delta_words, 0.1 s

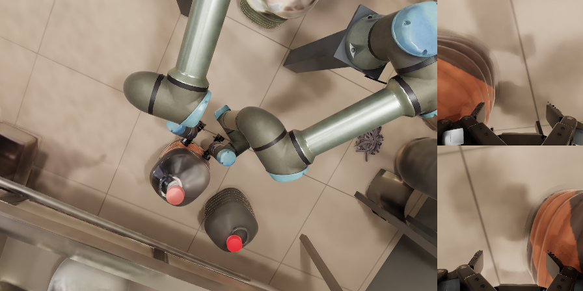R 16 1412 -320, -24 97 -3, -60 -17 -78, 87. L -46 1378 -265, 26 91 -33, 66 8 75, 87. Camera 1531, 4 97 -22, 100 -5 0

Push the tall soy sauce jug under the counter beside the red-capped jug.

R left 4 up 7 near 5 tipaway 0 open 1 L left 5 up 7 near 8 tipaway 0 open 1
